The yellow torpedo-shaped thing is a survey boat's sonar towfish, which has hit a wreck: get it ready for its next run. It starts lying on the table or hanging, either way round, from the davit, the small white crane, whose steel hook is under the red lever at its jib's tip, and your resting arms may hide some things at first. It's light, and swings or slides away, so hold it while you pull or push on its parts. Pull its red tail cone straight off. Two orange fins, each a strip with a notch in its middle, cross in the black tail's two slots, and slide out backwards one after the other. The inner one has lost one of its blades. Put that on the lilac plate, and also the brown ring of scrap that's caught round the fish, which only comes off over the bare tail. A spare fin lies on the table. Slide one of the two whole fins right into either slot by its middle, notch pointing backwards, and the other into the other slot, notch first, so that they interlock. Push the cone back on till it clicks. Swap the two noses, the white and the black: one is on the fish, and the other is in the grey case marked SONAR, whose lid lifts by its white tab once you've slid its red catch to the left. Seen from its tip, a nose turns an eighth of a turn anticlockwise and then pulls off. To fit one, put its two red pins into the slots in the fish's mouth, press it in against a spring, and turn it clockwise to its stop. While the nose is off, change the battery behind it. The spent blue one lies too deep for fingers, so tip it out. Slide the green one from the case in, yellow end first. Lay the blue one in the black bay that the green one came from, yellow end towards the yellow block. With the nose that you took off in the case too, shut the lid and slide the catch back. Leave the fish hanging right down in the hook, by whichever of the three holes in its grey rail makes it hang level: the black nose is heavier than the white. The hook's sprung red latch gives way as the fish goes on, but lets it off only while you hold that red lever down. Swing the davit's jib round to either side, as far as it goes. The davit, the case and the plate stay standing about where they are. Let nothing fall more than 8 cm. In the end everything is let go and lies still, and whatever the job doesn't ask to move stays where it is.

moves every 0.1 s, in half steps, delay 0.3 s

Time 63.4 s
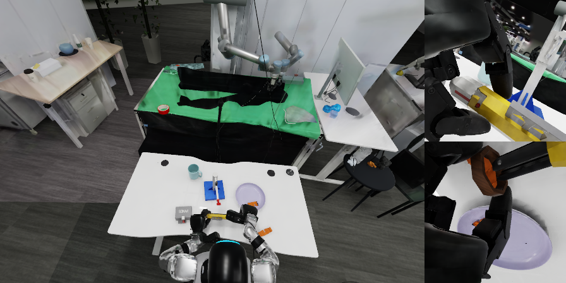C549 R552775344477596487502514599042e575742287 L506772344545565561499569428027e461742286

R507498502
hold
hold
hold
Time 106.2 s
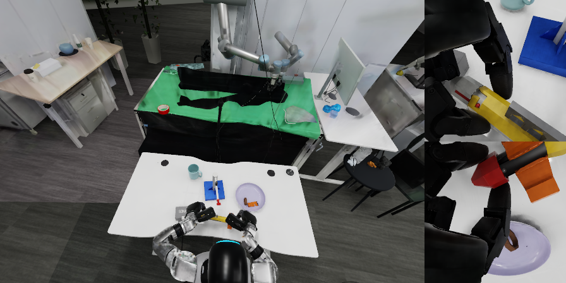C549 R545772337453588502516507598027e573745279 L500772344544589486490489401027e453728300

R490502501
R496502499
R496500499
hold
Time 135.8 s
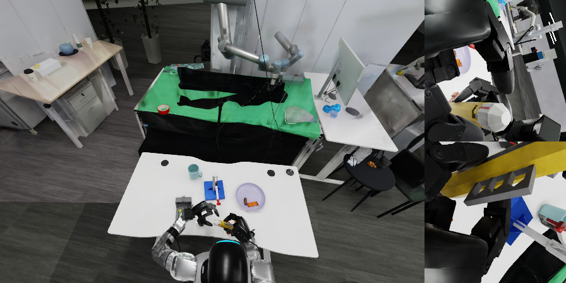C549 R527753327409541505499485599027e565748259 L512733325577510437441547435044e453733293

L513508489
L511508490499502503460
L507508491499502503460
L504508494499502503465
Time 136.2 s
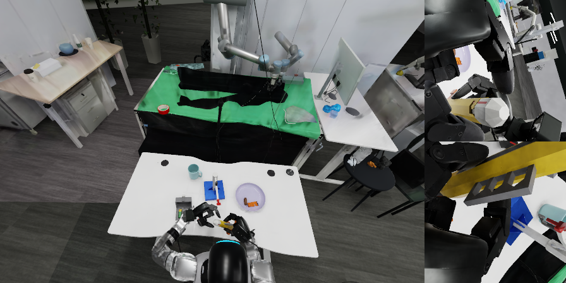C549 R527753327409541505499485599027e565748259 L513733324577511437441547435044e453733292

L504508494499502503477
L504508494499502503477
L504508494499502503477
L502506495
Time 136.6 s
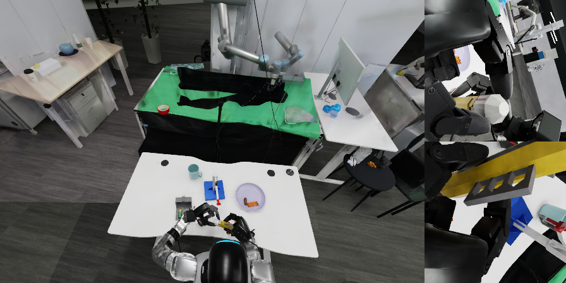C549 R527753327409541506499485599027e565747259 L514733324577510437441547435027e453734292

L502506495
L503504497
L501504497
L501504497
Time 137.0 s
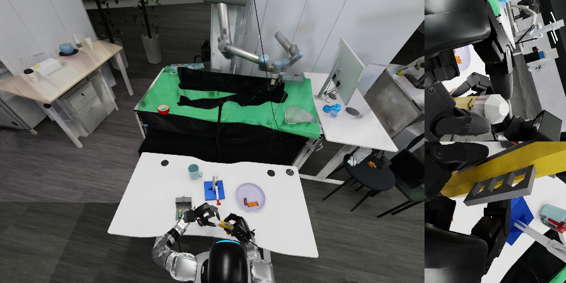C549 R528753327409541505499485599027e565747259 L514733323577511437441547435027e453734292

R499496503
R499496503
R499496503
R499496503
R499496503
R499496503 L499502498491486499490
R499496503 L499502498482472496490
R498496501 L500500500477462495490
R498496501 L501500502477462495490
L499500503476460498490
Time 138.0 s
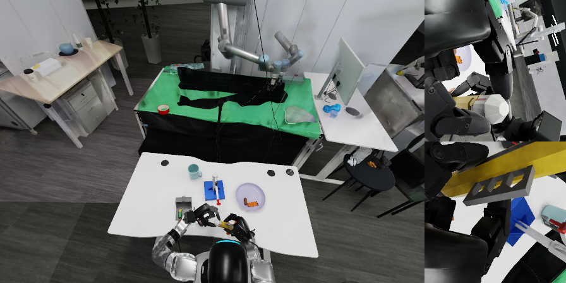C549 R528754327409542505499486599027e565747259 L515734323580508441444545431027e453734291

L499500503476460498490
L499500503476460498490
L499502504475460496490
L499502504475458496490
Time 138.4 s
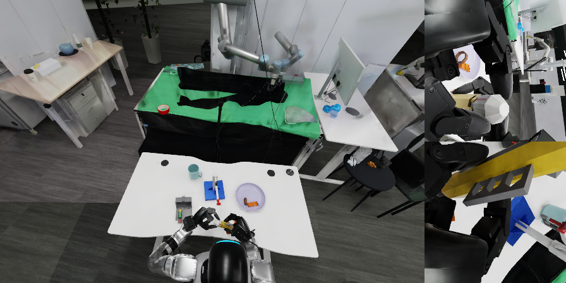C549 R528754327409541505499486599027e565747259 L515734323593496463467534412027e450735282

L499502504474458498490
L499502503474458498490
L499504503473458497490
L499506503482472498490
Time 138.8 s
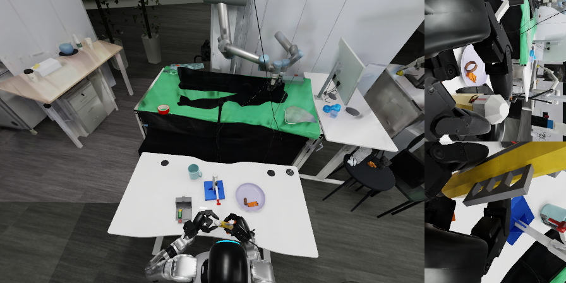C549 R528753327409541506500485599027e565747259 L515733323598490484487523404027e450735276

L499506503490486501490
L492496501495494504490
L485486499497496503490
L478476497
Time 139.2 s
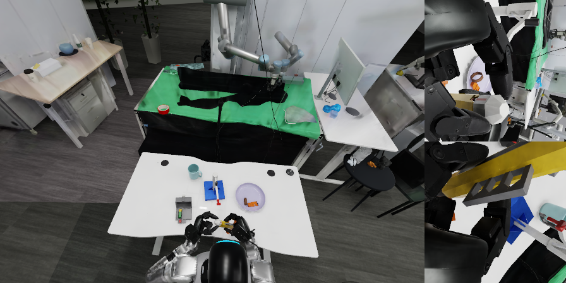C549 R528753327409541506500485599027e565748259 L515733323599486504506512401027e451736271

R503506501 L477470500
R505508502 L482474502
R507510502495504498490 L489480504499496496490
R506510500 L493488505501496496490
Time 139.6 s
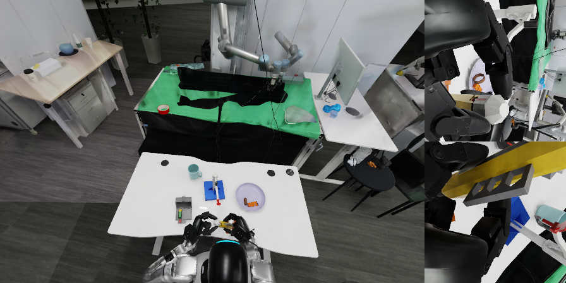C549 R527752327409540505498483599027e565748259 L513731322599490504505511401027e449734271

R504508501 L493492505
R502506499 L493492505
R502504499 L495492504
L495494504
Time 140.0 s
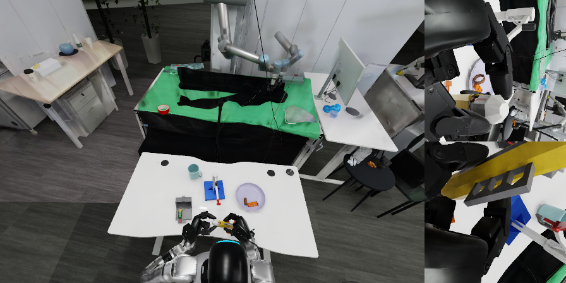C549 R527752327409540505499484599027e565748259 L512730322599490504505510401027e447732270

L497496503
hold
hold
hold
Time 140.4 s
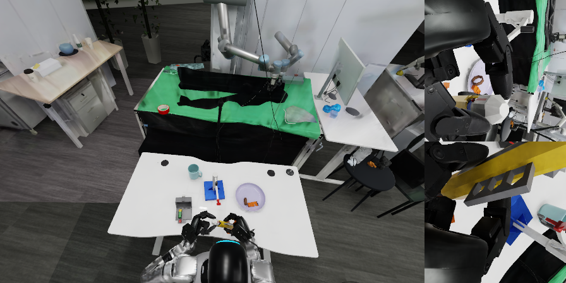C549 R527753327409541505499485599027e565748259 L512729322599489506507510401027e447732270

R520504508509492488490 L490512508505502515490
R538506518515486478490 L482526515512506530490
R550508529524480471490 L473536520518508540490
R549504532524478472490 L472540523520508544490
R548504534524478471490 L470538523521508543490
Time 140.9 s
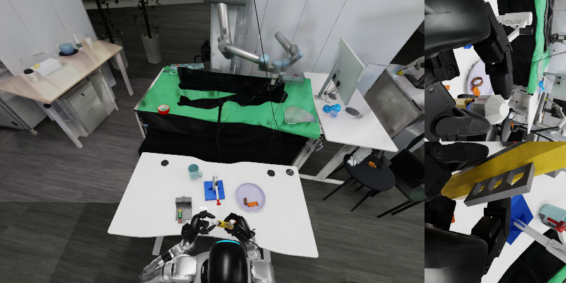C549 R529754327411545504496483598027e566747260 L511730323600492505506512401027e446731271

R547502537522478471490 L470538523521508543490
R544502542522478471490 L470540523521508543490
R542502542522478471490 L470540523522508545490
R539502546522478471490 L469540526522508545490
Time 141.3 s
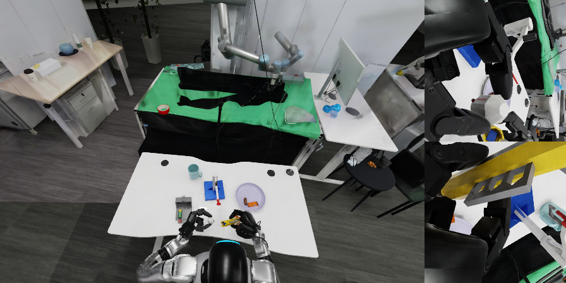C549 R537755332420560500478472594027e575745267 L506736326599515500497522403027e443726273

R538502548521478469490 L467540526522508545490
R530502551519476468490 L467540526522508545490
R527504552519476468490 L466540525522508545490
R523504553518478466490 L466542525520508546490
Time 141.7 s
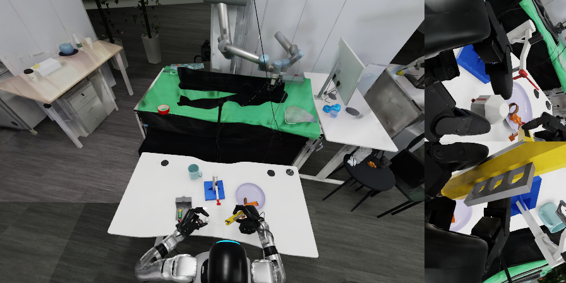C549 R543756339433574497459466585027e581742276 L502742329592539498485531406027e442724276

R521504554518478466490 L466542525520508546490
R515504556516480467490 L464542525521508548490
R510506558516480467490 L464542523521508548490
R503512556513482466490 L464542525520506546490
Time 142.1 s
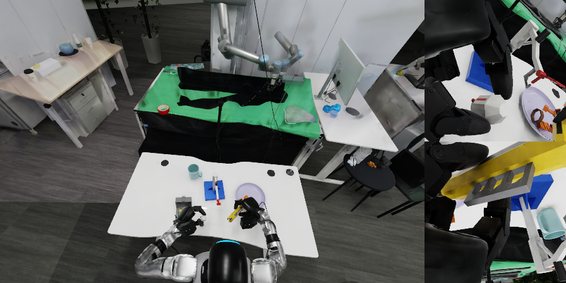C549 R545757347450586496439468573027e582737288 L497749333580560499471537412027e442723279

R493514553513482464490 L464542525520506546490
R486524545512486462490 L463540528520506546490
R480530541511488460490 L463540528520506546490
R472544523510494463490 L465538527520506544490
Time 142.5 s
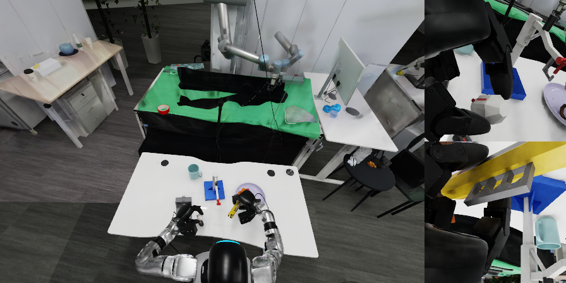C549 R545760357473596499422479559027e579731300 L492756336559580504455537419027e442722282

R469552509508498463490 L466536525518504540490
R475542502508502474490 L471528521516502533490
R486514509507502485490 L470528523516502535490
R499494515507504495490 L468530528520504538490
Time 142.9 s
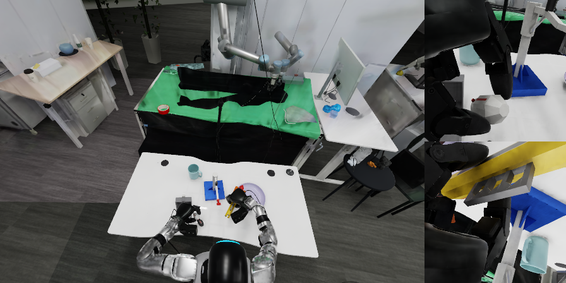C549 R540769359494600500414494551027e574729305 L488762339541591509443534425027e442722284

R501486516504504501490 L463536532521506543490
R501482515505504502490 L462538530522506545490
R501482515505504502490 L463536528521506543490
R501482515505504502490 L466528525520504538490
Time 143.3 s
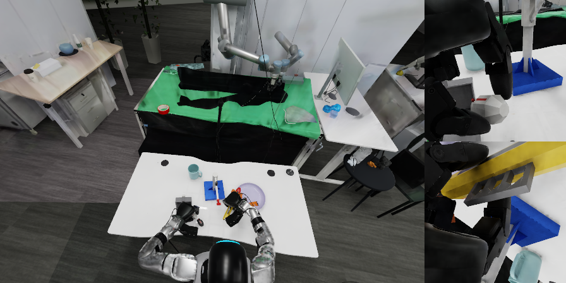C549 R537774358504600502414502551027e571732305 L484768342521596518432527431027e443723286

R503486514 L470522523516502533490
R501488510 L477512519512500521490
R502494506 L481510517510500518490
L481508517510500516490
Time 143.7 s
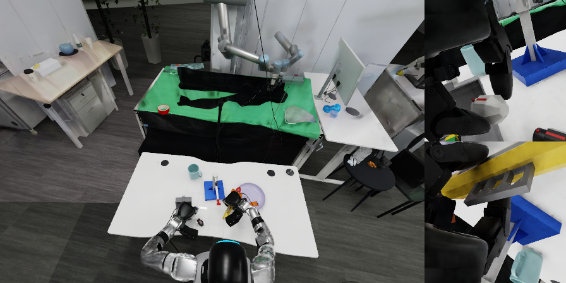C549 R537773358504600503414502551027e571732305 L480774344503597525425519437027e445724288

L481508519510500518490
L481508519510500518490
L481508517510500518490
L481506517510500516490
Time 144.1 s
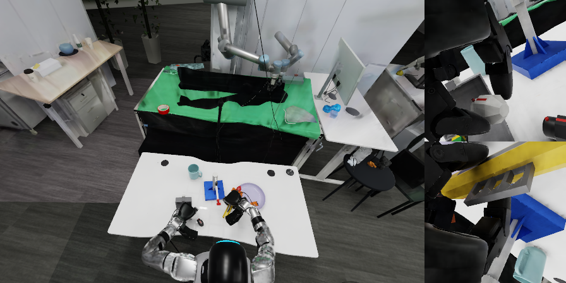C549 R537772359503600504415501552027e571731305 L478777345494595530422514439027e445725289

L484502516508500512490
L488498515506498506490
L491496512506498504490
L491496512505498502490
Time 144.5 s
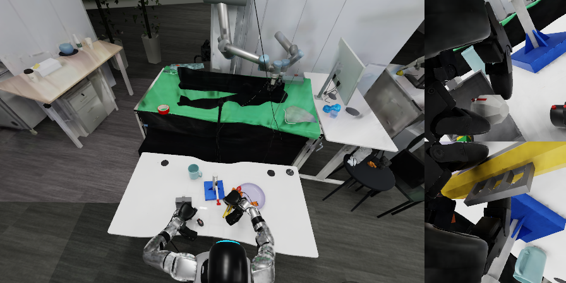C549 R537772359503600504415501552027e571731305 L476779346487594533420510441027e446726290

L491494512
L493496509
L494496508
L496496506
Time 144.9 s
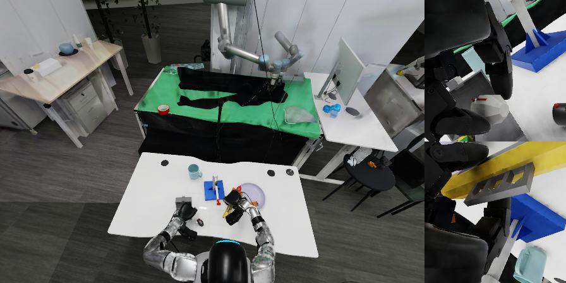C549 R537772359503600504415501552027e571731305 L476779347487593534420510441027e446726290

L496498506
L499498503
hold
hold
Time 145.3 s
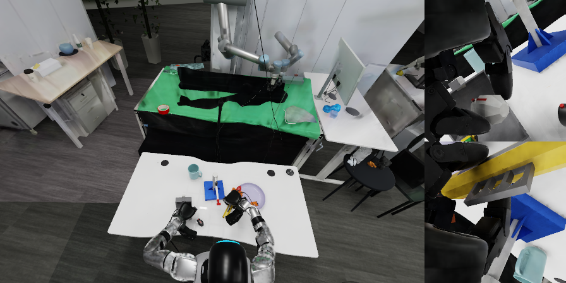C549 R537772359503600504415501552027e571731305 L475778348486593535420510441027e446726290

hold
R499506496511500494490 L498514507
R496514495523500488490 L494528513498498501490
R495516493530500483490 L492536513
R493514492529498481490 L490538508
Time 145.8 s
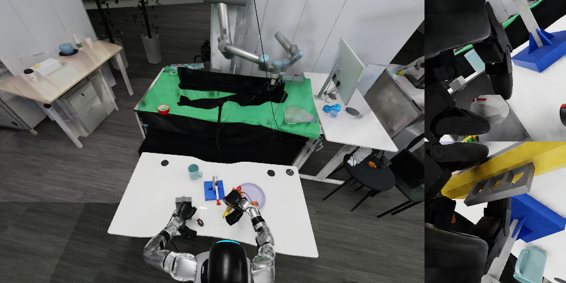C549 R537772359503600505415500553027e571732304 L475779348486592535420511441027e447727291

R494506494528498482490 L491532503
R493502492528498482490 L492526501
R492498490528498484490 L495516498
R492496488530498483490 L499508498
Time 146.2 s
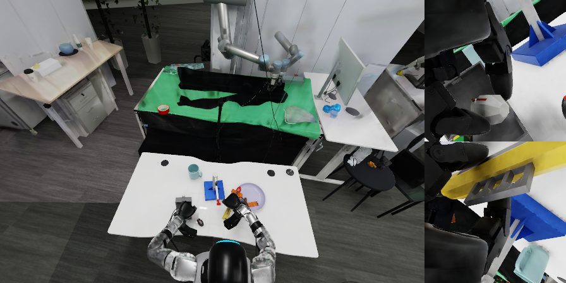C549 R536775358512597521415499553027e572736300 L475784351486593535421510440027e450729293

R492490488532498482490 L501504497498502501514
R492488488532498482490 L501504497498502501514
R492490490521498486490 L501504497498502501512
R492492490519500487490 L501504497498500501507
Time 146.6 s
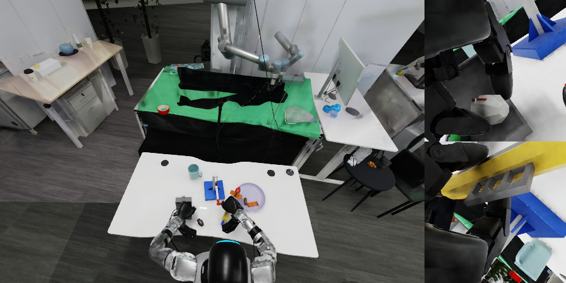C549 R536775356520591536415499552027e573738296 L474785351485593535421510440027e451730294

R493492487519500487490 L501502497498500501506
R493492486523500486490 L499502498498500501505
R488488485524498485490 L499502498498500501505
R492494488518498490490
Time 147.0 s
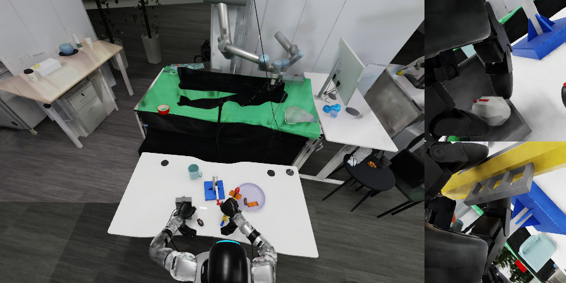C549 R535773356526585546415498552027e573740294 L474785351485593535421510440030e451730294

R490496491509498495490
R491500493
R494502494
R494502494
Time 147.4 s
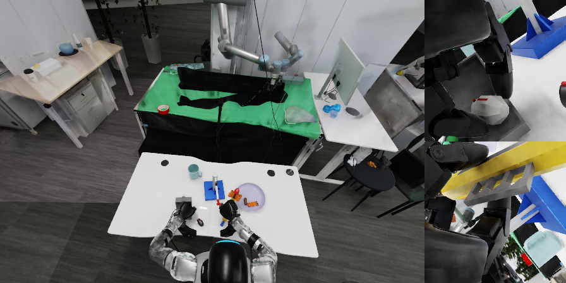C549 R535772355532577555415498552027e573741291 L474786351485593534420509440031e451730294

R494502494
R495502493
R499502496
hold
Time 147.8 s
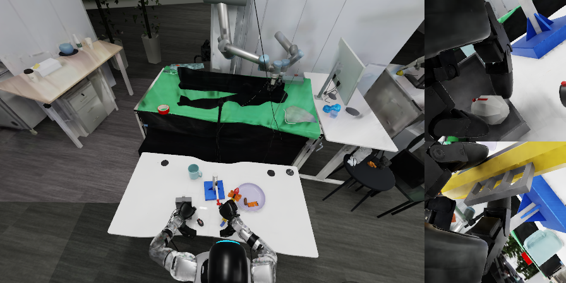C549 R534772354532577555414498551027e573741291 L474786351485593534420509440031e451730294

hold
hold
R505496507 L502488495
R507490513 L503476490
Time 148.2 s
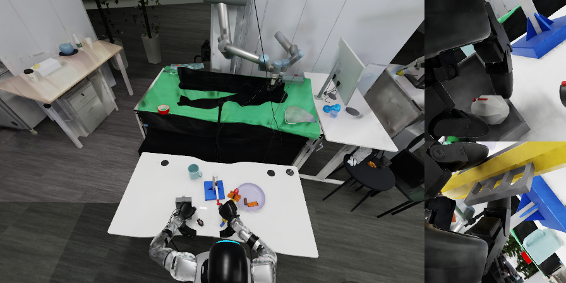C549 R534772354532577556414498551027e573741291 L474786351485593534420509440031e450729293

R512482521 L508466487
R517480526 L511462490
R520480527 L504456488501510504495
R518480528e513476525 L495452485499522515495
R514484521e512480521 L481464481500530523500
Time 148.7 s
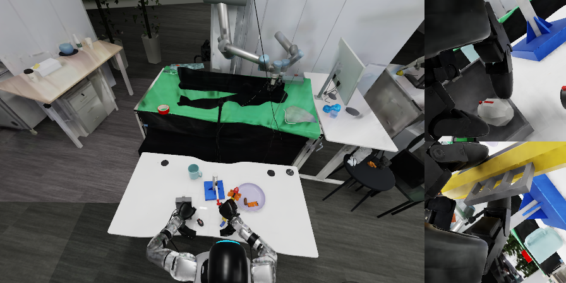C549 R534770356532576556414498551026e573740292 L474782349483593534420507441031e448727292

R508494510 L478478478502534525500
R503502503 L474506479506526517500
R504500505 L475518488508518510500
R504498505 L477526493508508506500
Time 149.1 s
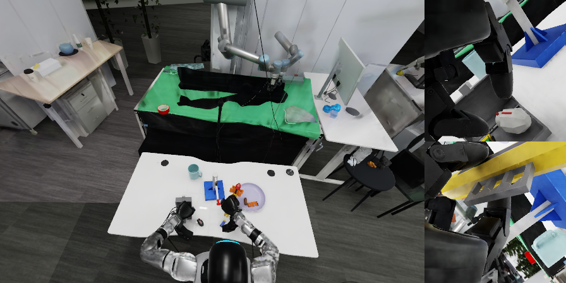C549 R537767359532577556414499551026e575737296 L470775346477590536412497452031e444721291

R504496505 L478524493506506504500
R501496504 L483520493505504502500
L486516496505504502500
L488516496505502502500
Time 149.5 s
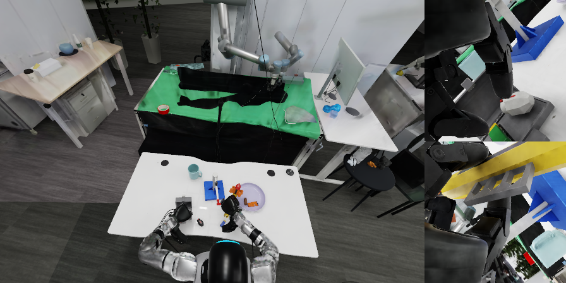C549 R537768359532577555414499551026e575737296 L467778344476588542409495459031e443720290

L487516494
L487516494504502501500
L490512495
L494508496
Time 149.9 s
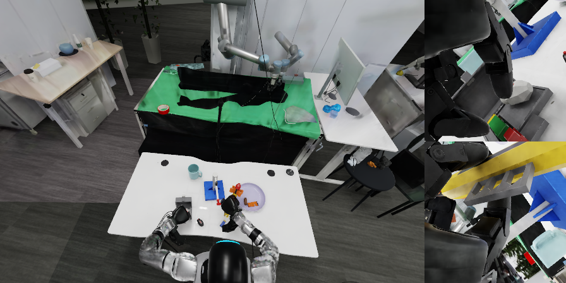C549 R537768360532577556414499551026e575737296 L464780344476586545408495461030e443721290

L497506497
L499504498
L499504498
L501504497
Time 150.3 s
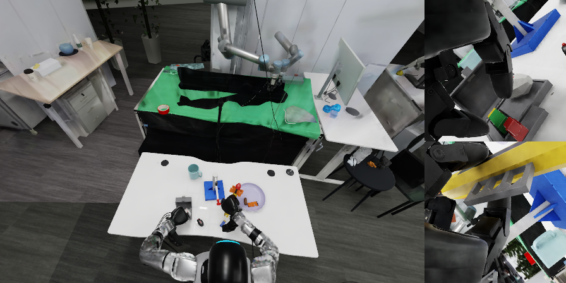C549 R537767360532577556414498551026e575737296 L463781344476585547408495462030e444722289

L501504497
hold
hold
hold
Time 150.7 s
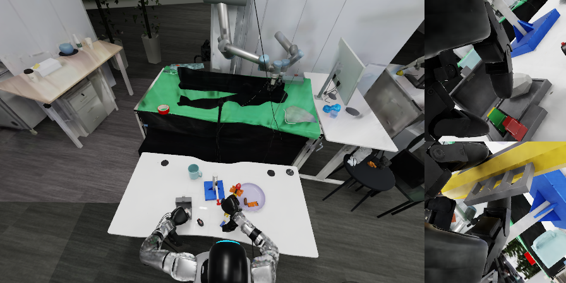C549 R537767360532577556414498551026e575737296 L463782344476585546408495462030e444722289

hold
L496510506
L493516511
L492520513
L491516512501502502500
L493512509
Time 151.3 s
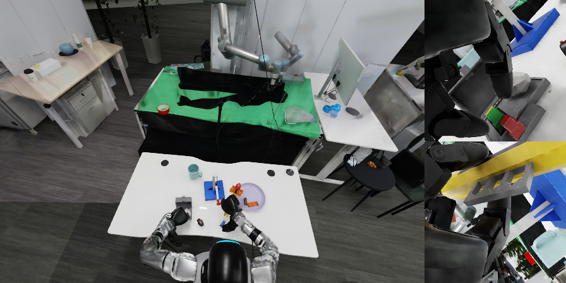C549 R537767360532577556414498551026e575737296 L463783344477585546408496462030e444723290

L494510506
L494510508
L495512510
L494510508
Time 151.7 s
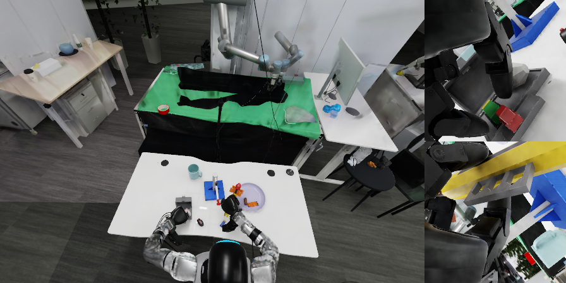C549 R537767360532577556414498551026e575737296 L462786346476585547408495462030e446725292

L495506504499500503471
L496504501499500503471
L496504499499498503481
L497504499499500503487
